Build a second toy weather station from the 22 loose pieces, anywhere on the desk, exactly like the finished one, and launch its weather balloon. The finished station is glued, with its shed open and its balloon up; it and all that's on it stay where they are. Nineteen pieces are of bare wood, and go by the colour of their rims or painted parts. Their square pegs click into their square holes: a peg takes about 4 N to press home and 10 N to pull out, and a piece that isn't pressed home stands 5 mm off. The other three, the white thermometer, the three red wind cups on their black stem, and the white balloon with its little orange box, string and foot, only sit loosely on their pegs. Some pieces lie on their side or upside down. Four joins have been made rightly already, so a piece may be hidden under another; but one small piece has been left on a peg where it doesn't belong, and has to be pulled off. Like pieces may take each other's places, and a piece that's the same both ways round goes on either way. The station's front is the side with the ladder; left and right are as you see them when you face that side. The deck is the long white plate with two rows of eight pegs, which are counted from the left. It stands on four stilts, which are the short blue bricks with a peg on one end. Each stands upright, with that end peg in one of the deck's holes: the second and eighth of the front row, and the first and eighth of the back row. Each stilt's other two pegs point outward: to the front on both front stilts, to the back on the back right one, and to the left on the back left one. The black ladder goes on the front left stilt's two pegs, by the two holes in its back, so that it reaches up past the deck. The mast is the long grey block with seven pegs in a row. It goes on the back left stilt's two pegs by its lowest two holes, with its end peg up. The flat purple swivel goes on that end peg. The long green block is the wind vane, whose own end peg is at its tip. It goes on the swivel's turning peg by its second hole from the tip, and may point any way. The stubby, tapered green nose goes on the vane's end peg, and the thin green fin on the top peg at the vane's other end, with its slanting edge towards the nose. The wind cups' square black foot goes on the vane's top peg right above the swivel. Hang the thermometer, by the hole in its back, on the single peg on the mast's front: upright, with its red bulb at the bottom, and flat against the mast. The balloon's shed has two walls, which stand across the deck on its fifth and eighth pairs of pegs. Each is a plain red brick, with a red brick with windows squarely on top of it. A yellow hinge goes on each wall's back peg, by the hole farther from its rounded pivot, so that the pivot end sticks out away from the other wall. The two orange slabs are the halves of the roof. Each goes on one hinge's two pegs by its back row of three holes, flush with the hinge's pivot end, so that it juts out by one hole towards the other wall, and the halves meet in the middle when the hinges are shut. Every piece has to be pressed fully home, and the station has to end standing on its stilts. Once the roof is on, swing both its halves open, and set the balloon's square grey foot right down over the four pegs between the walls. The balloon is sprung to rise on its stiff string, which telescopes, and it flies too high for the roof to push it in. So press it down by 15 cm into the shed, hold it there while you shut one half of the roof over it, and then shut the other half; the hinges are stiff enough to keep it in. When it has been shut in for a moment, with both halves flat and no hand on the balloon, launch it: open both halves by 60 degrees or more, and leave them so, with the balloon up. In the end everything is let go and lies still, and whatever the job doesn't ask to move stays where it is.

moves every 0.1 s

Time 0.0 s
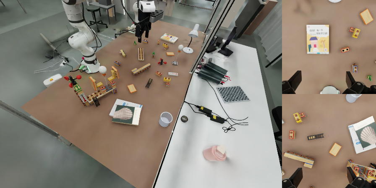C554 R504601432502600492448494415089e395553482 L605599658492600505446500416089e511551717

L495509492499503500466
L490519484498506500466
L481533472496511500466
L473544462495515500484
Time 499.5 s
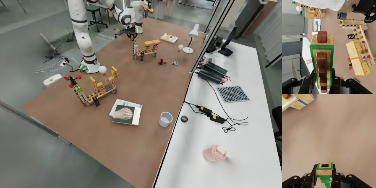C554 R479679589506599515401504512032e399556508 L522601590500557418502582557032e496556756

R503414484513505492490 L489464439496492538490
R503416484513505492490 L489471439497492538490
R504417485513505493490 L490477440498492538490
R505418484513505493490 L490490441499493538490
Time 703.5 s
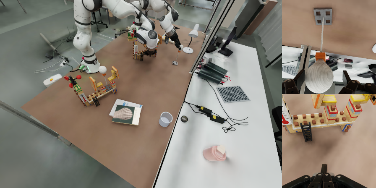C554 R529676505508584554597481515000e420562489 L613666531570570488519498598078e528606653

L507503491
L506503492
L505503492499500501460
L505504493499500501460
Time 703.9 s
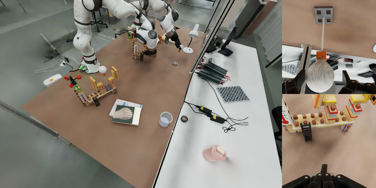C554 R529676505508584554597481515000e420562489 L614666530570570488519498598068e528607653

L504504493499500501460
L504505494499500501460
L504505494499500501460
L504505494499500501460
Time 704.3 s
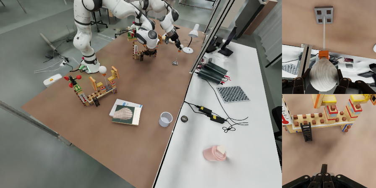C554 R529676505508584554597481515000e420562489 L614666530570570488519498598056e528607653

L504505494499500501460
L504505494
L504503494
L504499494
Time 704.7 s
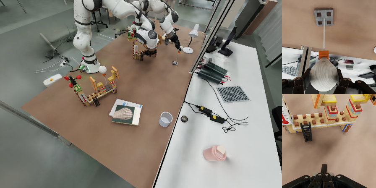C554 R529676505508584554597481515000e420562489 L614670530570570488519498598056e528609652

L503493494
L502484496
L500477496
L499471497
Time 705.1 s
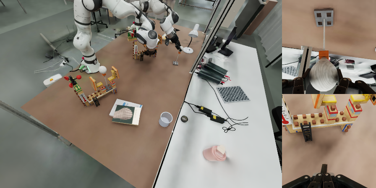C554 R529676505508584554597481515000e420562489 L615669529570570488520498598056e529612652

L498467498
L497465499
L496464499
L495467500e497493501
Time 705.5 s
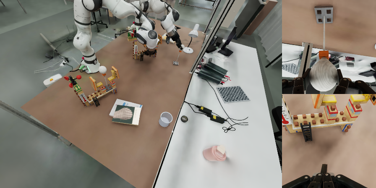C554 R529676505508584554597481515000e420562489 L616664529570570487520498598056e529612652

L495469500
L496472500e498493501
L497474500
L497476500
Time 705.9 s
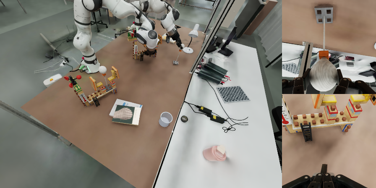C554 R529676505508584554597481515000e420562489 L615663529570570488519498598056e528612652

L498477500
L498477500
L498477500
L498477500
L497477500
L497480501
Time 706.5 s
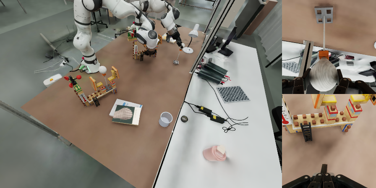C554 R529676505508584554597481515000e420562489 L615660528570570487519499598056e528611652

L498485501
L498491502e499496501
L498494502
L498494502
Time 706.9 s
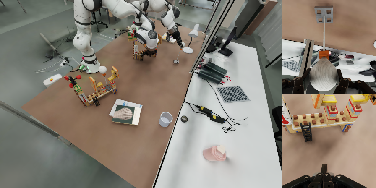C554 R529676505508584554597481515000e420562489 L615659528570571487519499598056e528611652

L499494502
L499494502e498497500
L499494502e498497500
L499494501e498497500
L499494501e498497500
L499493502
L499493502
L499493502e498497500
L496480503501502500490e498483505
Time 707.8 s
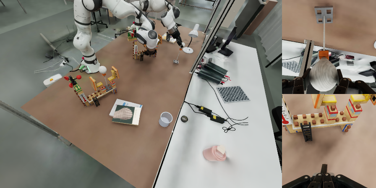C554 R529676505508584554597481515000e420562489 L615659528569571487519499598056e528610652

L492468504501504501490e497470509
L486448507501507502490
L481434510502510503490
L476424514502512504490
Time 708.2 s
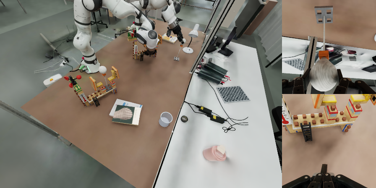C554 R529676505508584554597481515000e420562489 L612645528568571482526499596056e528603654

L473419517503514504490
L471419519503515504490
L470421520503515504490
L470424520503515504490
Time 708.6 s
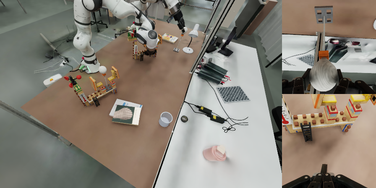C554 R529676505508584554597481515000e420562489 L606619530562574473541499591056e526589661

L470426520503515503490
L467428520503515502490
L464429520502516502490
L453438524501517502490
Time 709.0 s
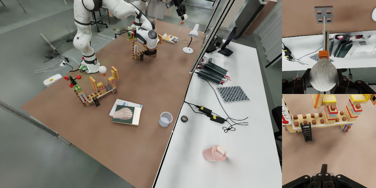C554 R529676505508584554597481515000e420562489 L597596534555576464556498583056e524578669

L443446528501517501490
L432464536501517500490
L424478541501517499490
L420494546500516498490
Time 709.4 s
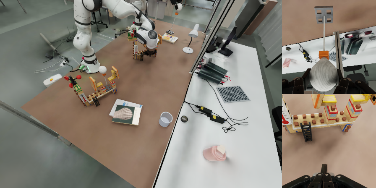C554 R529676505508584554597481515000e420562489 L578581538546576453571500570056e518566681

L420506551501515498490
L424522554500514497490
L428533555499514496490
L441551551498514495490
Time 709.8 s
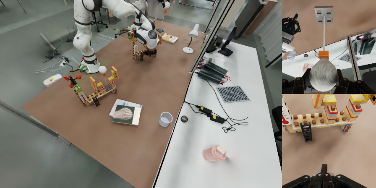C554 R529676505508584554597481515000e420562489 L553583546538574445583499555056e507555699

L451566548498514495490
L466576542497513496490
L477579537497511496490
L487571532496509497490
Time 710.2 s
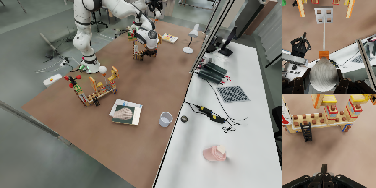C554 R529676505508584554597481515000e420562489 L540605553531572438591496541056e500551709

L492561528496507497490
L497546523496504498490
L500535520497501497490
L503518516497500497490
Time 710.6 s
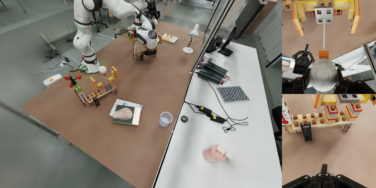C554 R529676505508584554597481515000e420562489 L537621557527571435594495534056e500551710

L503506512497498498490
L502499509497498499490
L502496508497497500490
L502496508497497500490
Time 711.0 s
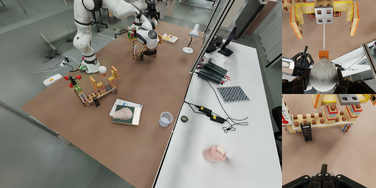C554 R529676505508584554597481515000e420562489 L538623557528571435594494534056e500551710

L502496508497497500490
L502496508497497500490
L502496508497497500490
L502496508497497500490
L502497509498498500490
L501498509
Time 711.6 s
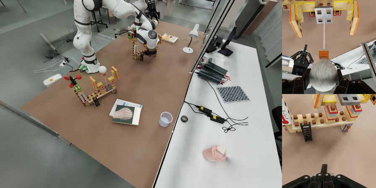C554 R529676505508584554597481515000e420562489 L538622558528570434594495535056e499551711

L500499508
L500498506
L500499504
L500499503
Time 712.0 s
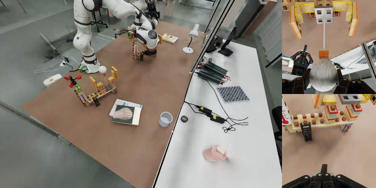C554 R529676505508584554597481515000e420562489 L538622559529569434593495535056e499551712

L500499503
L500499503
L500499503
L500499503
L500499503
L500499503
L501499503
L501499502
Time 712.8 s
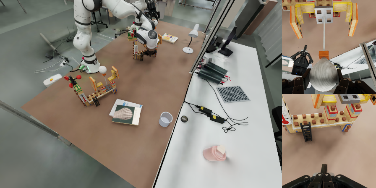C554 R529676505508584554597481515000e420562489 L538622559529569434593495536056e498551712

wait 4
L501501499
L501503499
L500504498
L500505498
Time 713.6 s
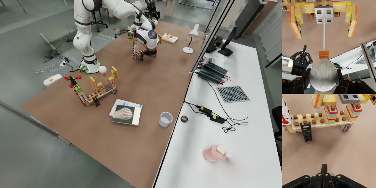C554 R529676505508584554597481515000e420562489 L538622560529569434593495536056e498551712

L500506497
L500506496501500500490
L500506496
L500507495
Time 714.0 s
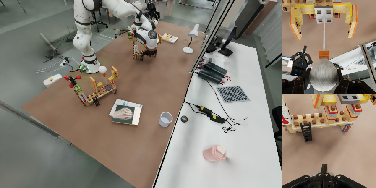C554 R529676505508584554597481515000e420562489 L538623560529569434593495537056e498551712

L500508495
L501508495
L500508494
L500508494
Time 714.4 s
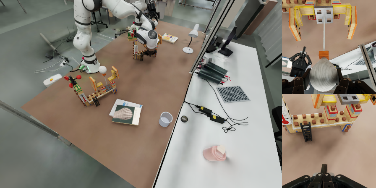C554 R529676505508584554597481515000e420562489 L538624560530570435593495537056e498551712

L500508493
L500508493
L500508493
L500508492
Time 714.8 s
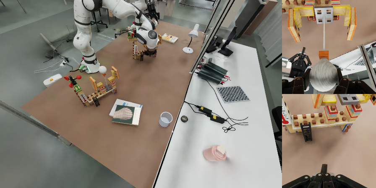C554 R529676505508584554597481515000e420562489 L538625561530570435593495537056e498551712

L499508491
L498508491
L497508491
L497508491
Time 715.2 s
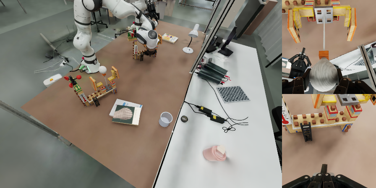C554 R529676505508584554597481515000e420562489 L538626561530570435593494537056e498551712

L498509491
L499510491
L499514491
L499518491
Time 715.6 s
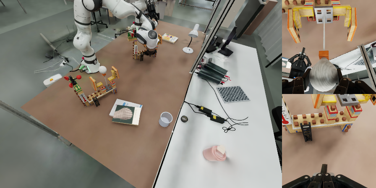C554 R529676505508584554597481515000e420562489 L538626561531569435593494537056e499551712

L499523491
L499529492
L500532492
L500533492
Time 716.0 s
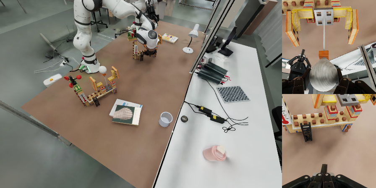C554 R529676505508584554597481515000e420562489 L538630561531569434592494538056e500551710

L500529492
L499526492
L499523492
L499522492
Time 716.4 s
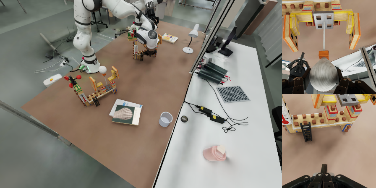C554 R529676505508584554597481515000e420562489 L538635561531569434593494537056e502551708

L499520492
L499520492
L499521492
L499520491
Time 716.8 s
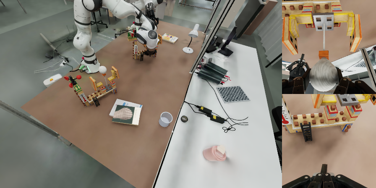C554 R529676505508584554597481515000e420562489 L538637561531569434593494537056e503552708

L500518491
L500516491
L500514490
L500513490
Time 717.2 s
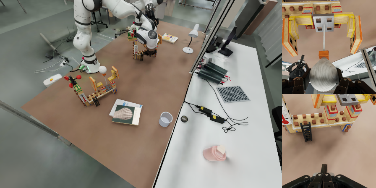C554 R529676505508584554597481515000e420562489 L538638561531569434593494537056e504552707

L500513490
L500513490
L500513490
L500513490
L500513490
L500512491
L500508491
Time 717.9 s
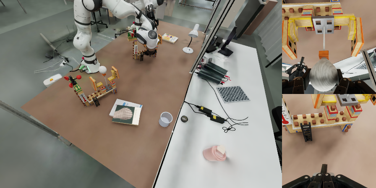C554 R529676505508584554597481515000e420562489 L538641560530570435593494536056e505552705

L499503493
L499499495
L499497497
L498494497
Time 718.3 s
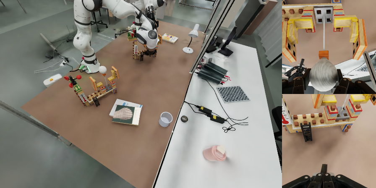C554 R529676505508584554597481515000e420562489 L538643559529571435593495536056e507553704

L498492498
L498493498
L498494498
L498494498
L498494498
L498493498
L498493498
L498494498
L498494498
L498494498
L498494498
L498494498
L498494498
L498494499
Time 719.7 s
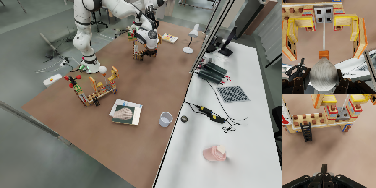C554 R529676505508584554597481515000e420562489 L538642559529570435593495536056e507553704

L499495499
L500497501
L500498501
L500498502
L500498502
L500498502
L500498502
L500498502
L501499501
L501500501
L501502501
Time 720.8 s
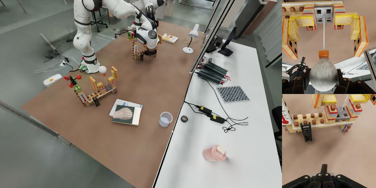C554 R529676505508584554597481515000e420562489 L538642558529570435593495536056e507553704

L501503501
L501503501
L502504501
L502504501
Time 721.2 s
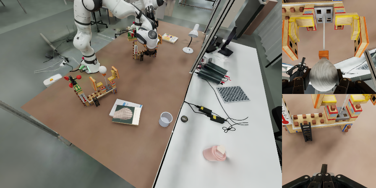C554 R529676505508584554597481515000e420562489 L537642559529570434593495536056e507553704

L502504500
L503504500
L503504500
L503505500
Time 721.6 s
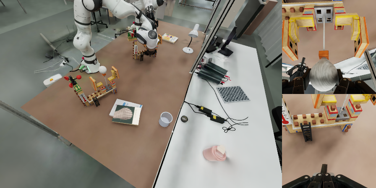C554 R529676505508584554597481515000e420562489 L537642559529570434593495536056e507553704

L503505500
L503505499
L503505499
L502504499
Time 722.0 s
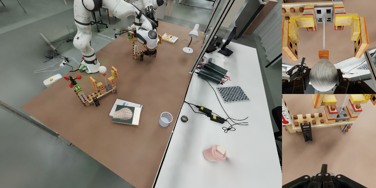C554 R529676505508584554597481515000e420562489 L537642559529570434593495536056e507553704

L502504499
L502504500
L502504500
L502504500
L502505500
L502505501
L502504501
L502504500
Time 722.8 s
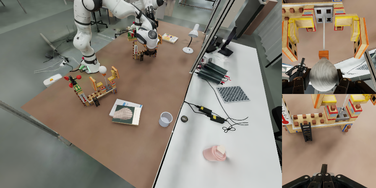C554 R529676505508584554597481515000e420562489 L538643559530570435593495536056e507553704

L502503500
L503503500
L503503499
L502503499
L501503498
L501503498
L500503497
L500503498
L500504498
L499504498
L499505499
L500505499
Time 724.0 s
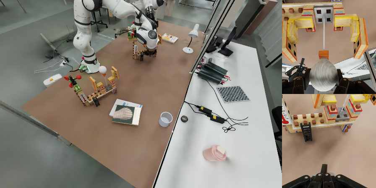C554 R529676505508584554597481515000e420562489 L538643559530570435593494536056e507553703

L500506500
L501506499
L502507499
L501508499
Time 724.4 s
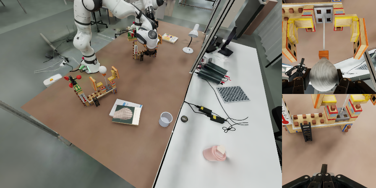C554 R529676505508584554597481515000e420562489 L538643559530569434593494536056e507553703

L501509498
L501511498
L500512498
L500511498
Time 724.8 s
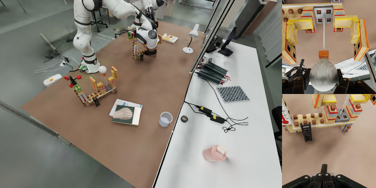C554 R529676505508584554597481515000e420562489 L538645559530569435593494537056e508553703

L501508498
L501506498
L501504498
L501504499
L501504499
L501504499
L501504499
L501504499
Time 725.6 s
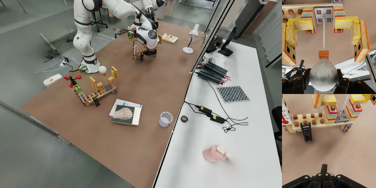C554 R529676505508584554597481515000e420562489 L538646559530570435593495537056e508554702

L500504499
L500504499
L500504499
L500504499
R501489506498505502500 L500502500
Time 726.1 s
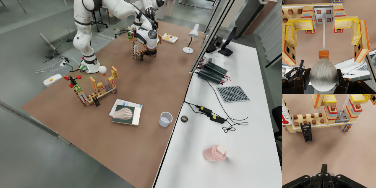C554 R529676505508584554597481515000e420562489 L538646559530570435593495536056e508554702

R502477512497510505500 L500500501
R501478511496508505500 L500500501500500500515
R498482509496504503500 L500500501500500500515
R495490504497501501500 L500500501500500500515
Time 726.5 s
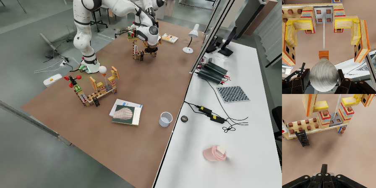C554 R531671508509585552599485507000e418561490 L538646559530569434593495536066e508554702

R493496500 L499500501500500500510
R493499498
R493500498 L499501501
R493500498 L499501502
R493500498 L499501502
R493500498 L499501502
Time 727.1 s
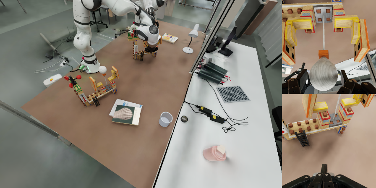C554 R531671508509585551599485507000e418561490 L538645559530569434593495536070e508554702

R493499498 L499501502
R494499499 L499501502
R496479510497509504500 L496494508
R499459520495518508500 L493487515
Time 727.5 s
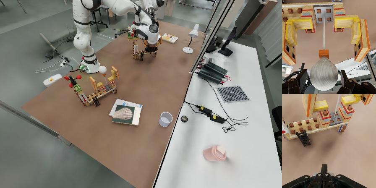C554 R530669508508587549599489503000e416560491 L538645558529569434593495536070e508553702

R502439531493525511500 L490481523501499501500
R504425537492529511500 L487476533
R505420538492531511500 L479478549503495502500
R506422537492533510500 L473482561504491505500
